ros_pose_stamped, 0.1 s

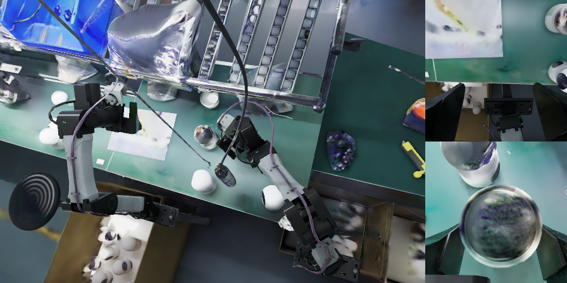R 346 67 236, 30 75 -58, 92 -38 -2, 81. L 272 391 438, 47 1 -88, 1 -100 -1, 87. Camera 54 -184 1259, 24 29 -92, 26 -94 -23
right_pose: {position: {x: 0.3456, y: 0.0672, z: 0.2356}, orientation: {x: -0.743, y: -0.491, z: -0.375, w: 0.259}}
right_gripper: {position: 0.0809}
left_pose: {position: {x: 0.2724, y: 0.3910, z: 0.4381}, orientation: {x: -0.970, y: -0.003, z: -0.241, w: 0.003}}
left_gripper: {position: 0.0870}

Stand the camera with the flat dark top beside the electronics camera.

right_pose: {position: {x: 0.3379, y: 0.0945, z: 0.2424}, orientation: {x: -0.717, y: -0.524, z: -0.371, w: 0.272}}
right_gripper: {position: 0.0399}
left_pose: {position: {x: 0.2722, y: 0.3908, z: 0.4382}, orientation: {x: -0.970, y: -0.002, z: -0.241, w: 0.003}}
